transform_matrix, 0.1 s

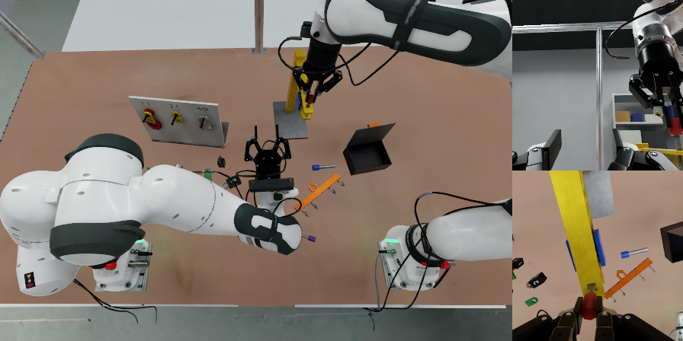R 393 -138 365, -24 5 -97, -13 -99 -2, 18. L 310 -7 334, 86 4 52, 5 -100 0, 59. Camera -53 19 935, 36 1 -93, -1 -100 -1
right matrix: 0.962 -0.128 -0.243 0.393 -0.120 -0.992 0.047 -0.138 -0.247 -0.016 -0.969 0.365; gripper: 0.018
left matrix: -0.515 0.048 0.856 0.310 -0.026 -0.999 0.040 -0.007 0.857 -0.002 0.516 0.334; gripper: 0.059

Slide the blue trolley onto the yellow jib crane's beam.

right matrix: 0.961 -0.125 -0.245 0.393 -0.118 -0.992 0.044 -0.137 -0.248 -0.013 -0.969 0.350; gripper: 0.000
left matrix: -0.516 0.047 0.855 0.310 -0.025 -0.999 0.040 -0.006 0.856 -0.001 0.517 0.334
